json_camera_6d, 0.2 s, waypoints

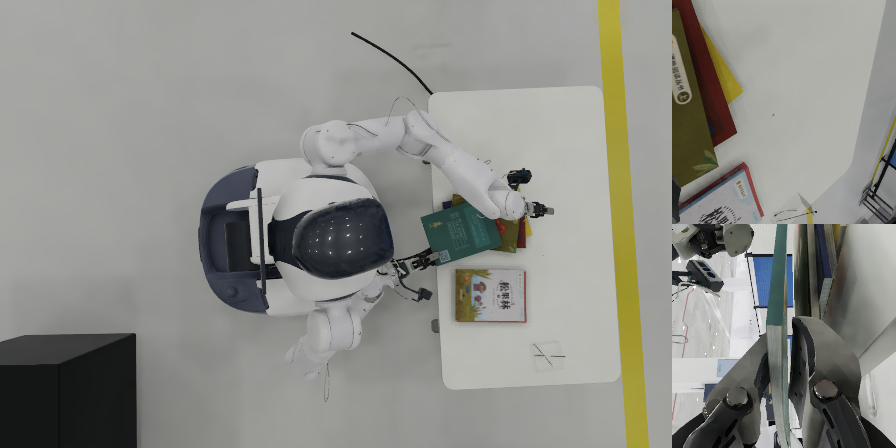R 331 100 1962, 92 -39 4, -1 7 100, 7. L 620 -39 1891, 63 6 77, 77 1 -63, 125. Camera 2010, 1 -4 -100
{"right": {"position": [0.331, 0.100, 1.962], "rotation": [0.393, 0.917, -0.063, -0.013, 0.074, 0.997], "gripper": 0.007}, "left": {"position": [0.620, -0.039, 1.891], "rotation": [0.051, -0.998, 0.040, 0.774, 0.014, -0.633], "gripper": 0.125}}

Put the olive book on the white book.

{"right": {"position": [0.341, 0.140, 1.911], "rotation": [0.303, 0.938, -0.167, 0.029, 0.167, 0.986], "gripper": 0.000}, "left": {"position": [0.621, -0.039, 1.892], "rotation": [0.050, -0.998, 0.039, 0.774, 0.014, -0.633], "gripper": 0.126}}
